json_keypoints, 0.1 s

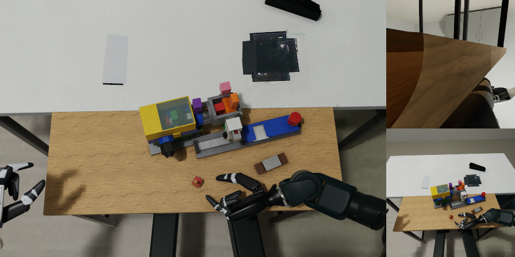R 330 -7 25, 46 85 -27, -88 47 -3, 42, tips 9 65 189, 25 125 187, 7 87 132, -14 98 127, -34 112 121. L 323 350 228, 56 -83 -1, 70 47 54, 33, tips 10 99 184, 0 139 196, 15 94 146, 37 102 140, 57 114 131. Camera 180 39 1017, 29 0 -96, 1 -100 0
{"right": {"points": [274.5, -108.5, 56.9, 357.4, -21.7, 25.9, 302.8, 7.5, 23.9], "thumb": [9.2, 65.1, 189.0], "index": [24.8, 125.2, 187.3], "middle": [7.1, 87.2, 131.7], "ring": [-14.5, 98.1, 126.9], "little": [-33.8, 112.1, 120.9]}, "left": {"points": [255.2, 449.2, 228.6, 341.4, 362.7, 242.1, 304.5, 337.7, 213.8], "thumb": [10.3, 99.2, 184.2], "index": [0.4, 138.5, 195.6], "middle": [15.2, 94.1, 146.0], "ring": [37.0, 101.9, 139.6], "little": [57.1, 113.6, 131.4]}}

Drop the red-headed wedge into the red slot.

{"right": {"points": [277.2, -101.0, 53.0, 357.1, -11.7, 23.1, 305.0, 15.0, 21.1], "thumb": [9.2, 65.0, 189.1], "index": [24.9, 125.4, 187.4], "ring": [-14.4, 98.2, 126.8]}, "left": {"points": [255.3, 449.2, 228.5, 343.2, 363.8, 243.3, 302.7, 336.4, 212.4], "thumb": [10.4, 99.5, 184.0], "index": [0.5, 138.2, 195.6]}}
